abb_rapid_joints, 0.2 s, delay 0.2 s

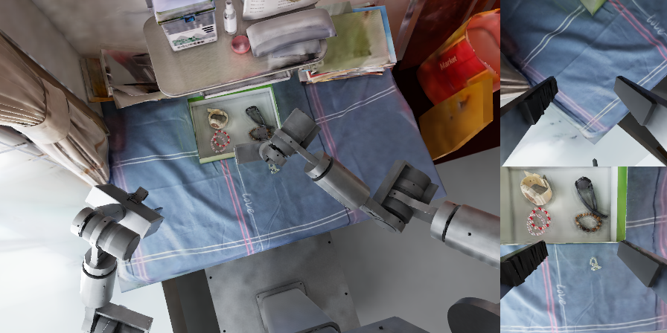R joints 136 -103 -109 -59 -14 96 41, 486 -49 132, 33 -3 -94, -9 -100 0, 87. L joints 65 88 -67 -110 -10 122 5, 403 303 172, 17 -20 -97, -74 -67 0, 70. Camera 225 65 1198, 19 -6 -98, -27 -96 0
T_ROB_R: MoveAbsJ [136.2,-102.7,-109.2,-58.6,-14.0,96.3,41.4], vmax, fine, tool0;
T_ROB_R: g_MoveTo 86.9;
T_ROB_L: MoveAbsJ [65.1,87.6,-67.4,-110.1,-9.7,121.5,4.8], vmax, fine, tool0;
T_ROB_L: g_MoveTo 70.0;

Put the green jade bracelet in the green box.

T_ROB_R: MoveAbsJ [129.8,-98.8,-107.2,-56.4,-7.7,93.1,37.9], vmax, fine, tool0;
T_ROB_R: g_MoveTo 86.2;
T_ROB_L: g_MoveTo 69.6;
